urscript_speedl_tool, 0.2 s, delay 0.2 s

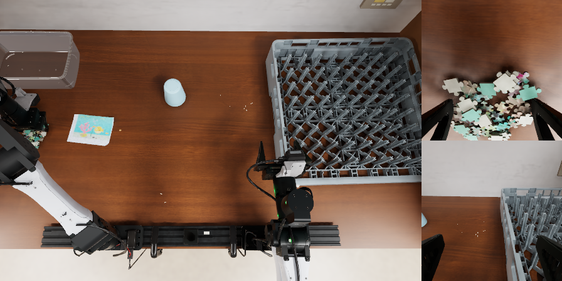R 195 709 214, -5 9 99, 100 2 5, 94. L -593 869 317, -5 99 -10, 100 6 4, 79. Camera 885, 1 95 30, 100 -1 0

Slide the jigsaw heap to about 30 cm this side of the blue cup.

speedl(in_tool([0.000, 0.000, 0.000, 0.00, 0.00, 0.00]), a=5) # right
rq_move(0) # right
speedl(in_tool([-0.130, 0.054, 0.012, -0.05, -0.05, -0.33]), a=5) # left
rq_move(46) # left
